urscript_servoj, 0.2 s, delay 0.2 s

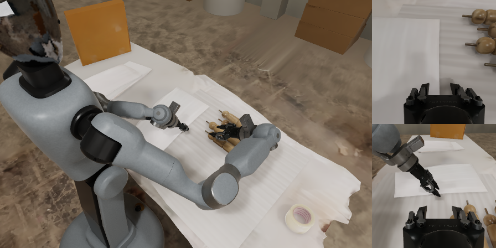R joints -29 41 -8 62 24 6 -84, 499 -252 167, 5 83 -56, 100 -6 0, 55. L joints 39 -81 32 -83 -81 23 -73, 519 -48 20, 58 2 -81, 3 -100 0, 48. Camera -172 -649 1077, 50 43 -75, 65 -76 -1
servoj([-0.5052, 0.7106, -0.1312, 1.0892, 0.4173, 0.0991, -1.4611]) # right
rq_move(116) # right
servoj([0.6725, -1.4104, 0.5622, -1.4480, -1.4209, 0.3981, -1.2774]) # left
rq_move(136) # left

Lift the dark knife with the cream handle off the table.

servoj([0.6630, -1.2585, 0.5667, -1.6635, -1.5055, 0.4658, -1.3058]) # left
rq_move(135) # left
